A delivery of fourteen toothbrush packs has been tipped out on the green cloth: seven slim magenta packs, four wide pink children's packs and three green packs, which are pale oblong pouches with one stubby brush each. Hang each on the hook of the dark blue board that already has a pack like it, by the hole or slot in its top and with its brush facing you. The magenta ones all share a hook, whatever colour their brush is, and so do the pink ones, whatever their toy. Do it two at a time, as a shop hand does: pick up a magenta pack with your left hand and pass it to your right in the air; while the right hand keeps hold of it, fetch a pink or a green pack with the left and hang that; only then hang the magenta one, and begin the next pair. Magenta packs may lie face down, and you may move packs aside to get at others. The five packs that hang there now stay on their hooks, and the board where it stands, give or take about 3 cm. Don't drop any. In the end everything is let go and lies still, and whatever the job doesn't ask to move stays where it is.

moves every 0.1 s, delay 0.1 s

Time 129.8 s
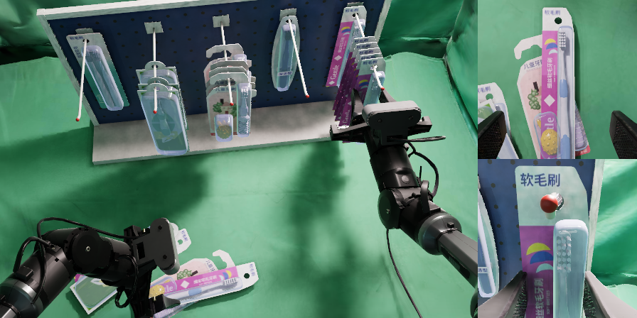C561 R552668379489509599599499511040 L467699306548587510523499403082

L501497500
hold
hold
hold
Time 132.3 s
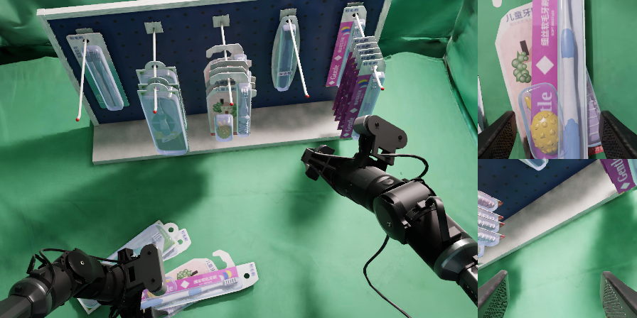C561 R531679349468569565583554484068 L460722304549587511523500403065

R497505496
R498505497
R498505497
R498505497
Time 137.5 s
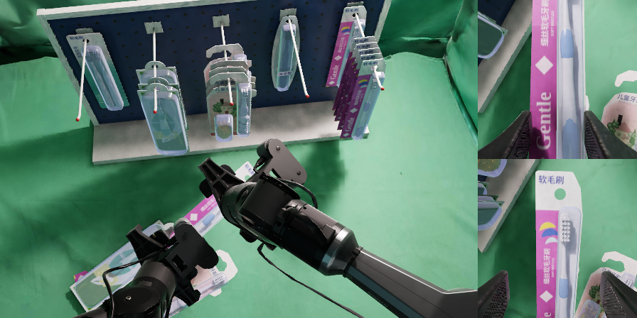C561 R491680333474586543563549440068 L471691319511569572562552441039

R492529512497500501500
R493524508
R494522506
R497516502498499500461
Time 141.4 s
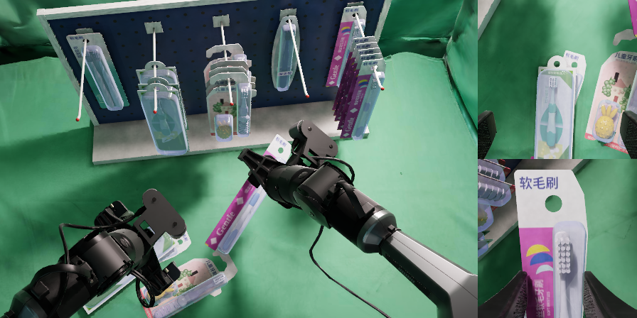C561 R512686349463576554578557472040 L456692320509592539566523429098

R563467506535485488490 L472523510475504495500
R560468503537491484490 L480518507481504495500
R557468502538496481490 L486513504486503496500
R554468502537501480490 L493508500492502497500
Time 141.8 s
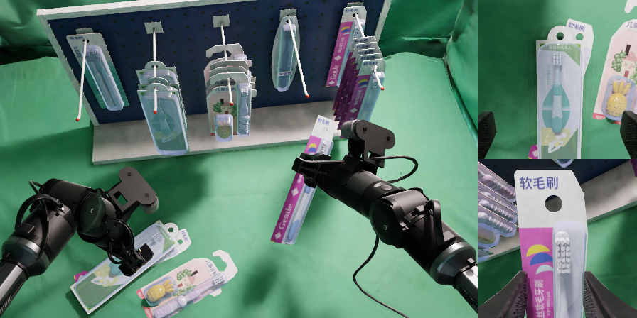C561 R532676350463557574587549505040 L447698324515597518565504424098

R552468502537503478490 L497505498495502498500
R549469505533506474490 L500503497497501499500
R546469507529509473490 L501502497
R540474509521510475490 L501502498
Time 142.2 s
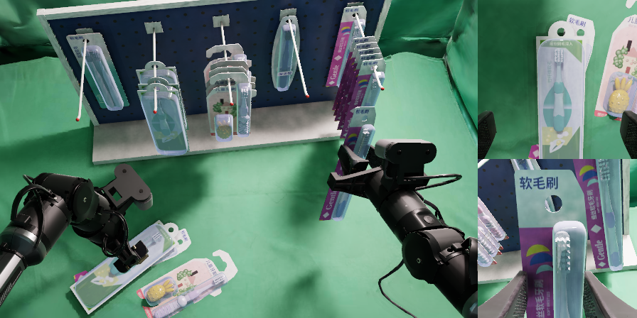C561 R546667351476533591596522517040 L447698324516597516565502424098

R533479510515510477490 L501502498
R521489512509507485490 L501502498
R512496515505505492490
R506498513503503498490
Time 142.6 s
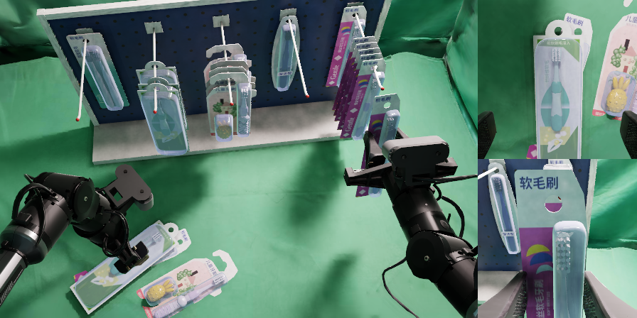C561 R553663355488525596599501512040 L447699324516598514565500424098

R504499509
R503498505
R503498504
R503498504
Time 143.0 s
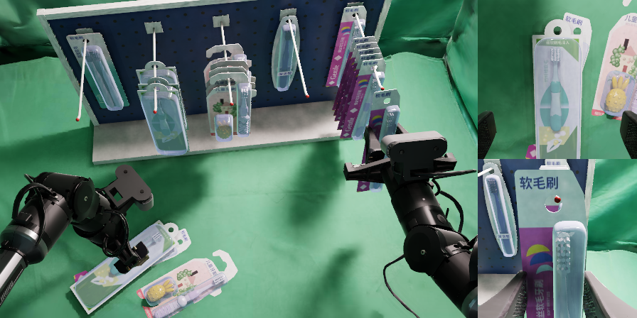C561 R553663356488525596599501512040 L447699324517598514565500424098

R503498503
R503498503
R502499502
hold
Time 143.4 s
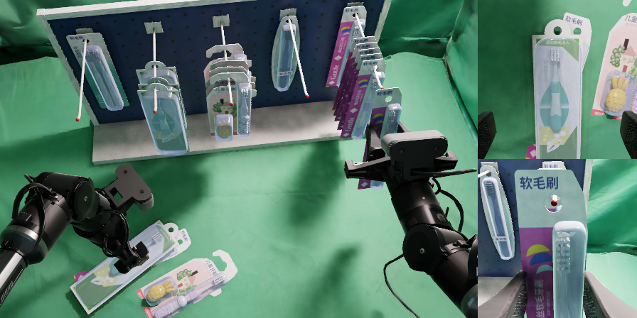C561 R554662357489523597599500511040 L447699324517598514565500424098

hold
hold
hold
L505515504496500507490
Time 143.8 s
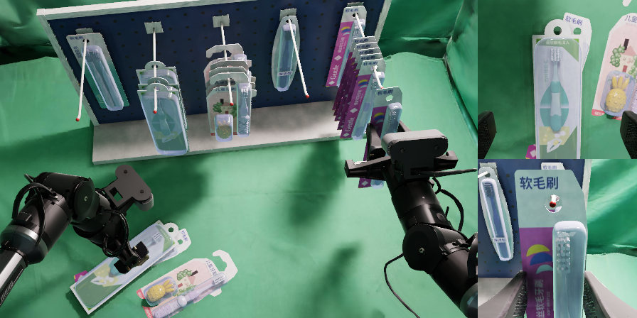C561 R554662357490523597599500511040 L447699324517598514565500424098

L510529508492500513490
L510542507490500515494
L506547506491500514500
L503541504495499510500
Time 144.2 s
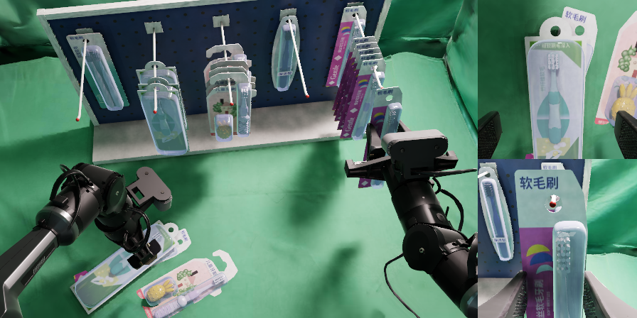C561 R554662357490523597599500511040 L450711325503600501564499423089

L502534504499500506500
L502525505502500502500
L501522502
L500514500
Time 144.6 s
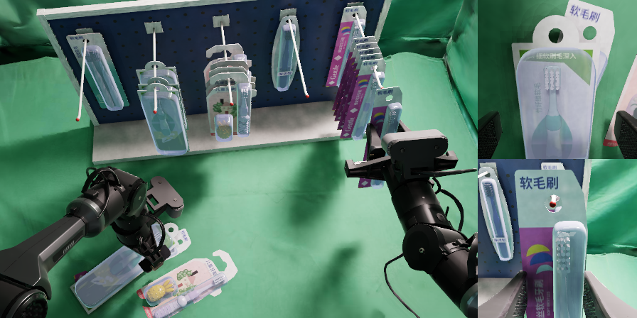C561 R554662357490523597599500511040 L450720326499600499565500424089

L500508500
L499504500
L499503499
L499503499
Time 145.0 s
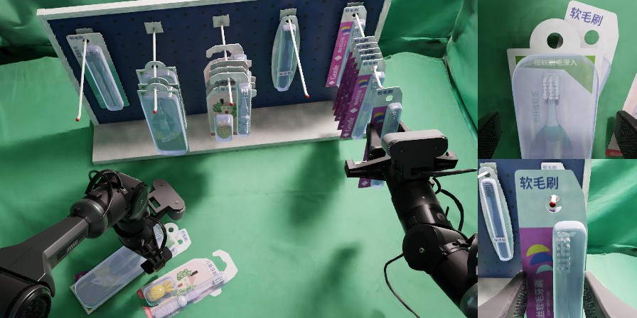C561 R554662357490523597599500511040 L450722327499600499565500424089

L499503499
L500502499
hold
hold
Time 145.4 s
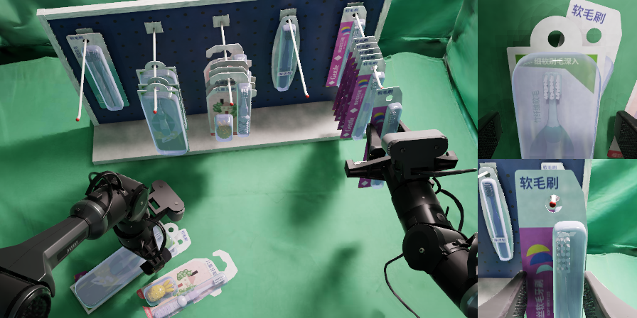C561 R554662357490523597599500511040 L450722326499600500565501424089

hold
hold
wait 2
L500500500500500500460
L500500500500500500460
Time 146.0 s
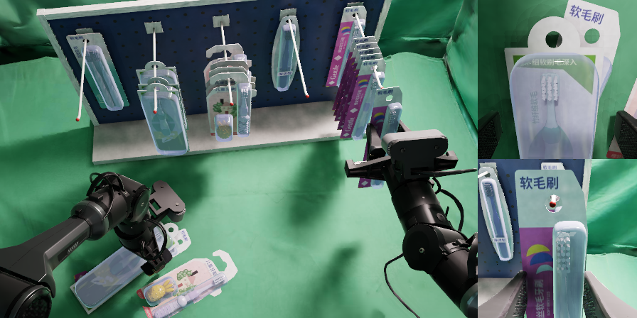C561 R554662357490523597599500511040 L450722326499600500564501424074

L500500500500500500470
L500500500500500500485
L500500500500500500485
L500500500500500500485
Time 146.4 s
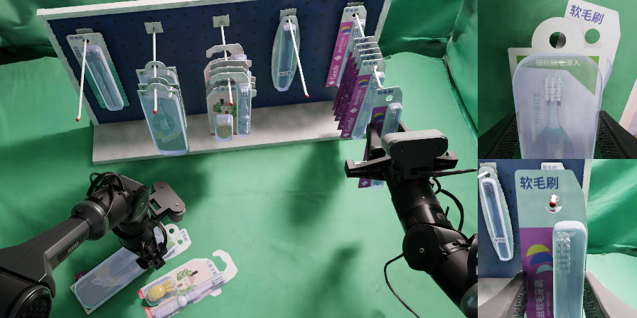C561 R554662357490523597599500511040 L450722326499600500564501424059

L500488501
L500475501501500499490
L503458504508498492490
L506445507515497485490
L509442509521496478490
L510445508524495474490
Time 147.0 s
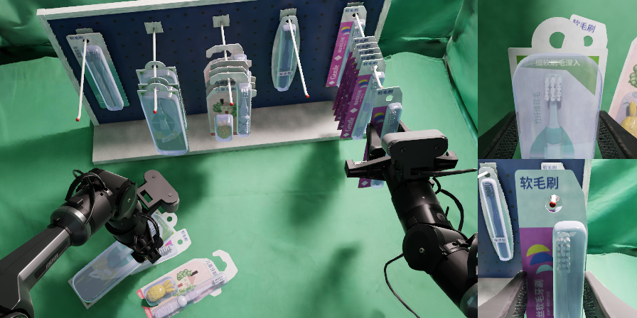C561 R554662357490523597599500511040 L451707328510598514567504426059

L514451512527493472490
L516455514529492472490
L518458516531490475490
L518459516533488477490
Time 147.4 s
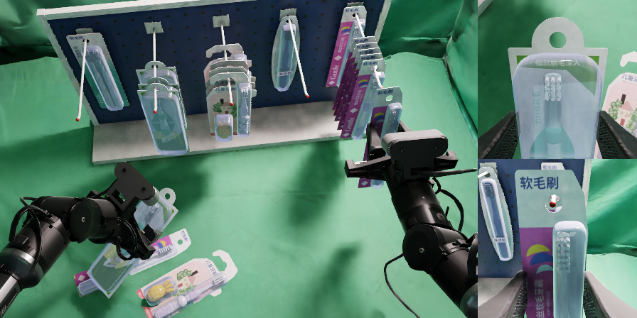C561 R554662357490523597599500511040 L456694331535582545573505432059

L517461517534485479490
L516462517534484480490
L513461517534483481490
L511458517533481480490
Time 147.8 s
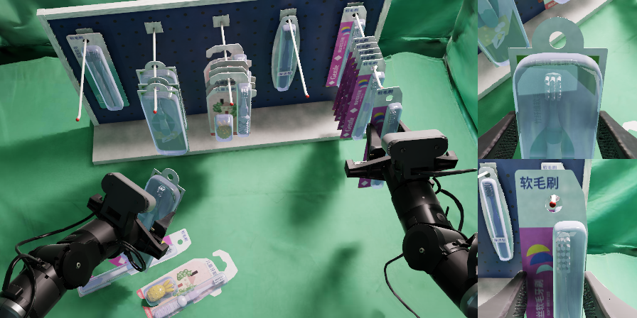C561 R554662357490523597599500511040 L463684335540552575584512447059

L508454514529477481490
L505452511524473482490
L500459509514468488490
L497466508505464491490
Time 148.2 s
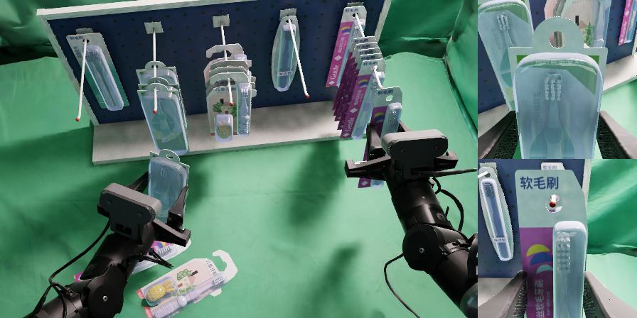C561 R554662357490523597599500511040 L468671338525521595596506473059

L495471507499466494490
L494477505496469497490
L494488510496479498490
L495496516497488499490
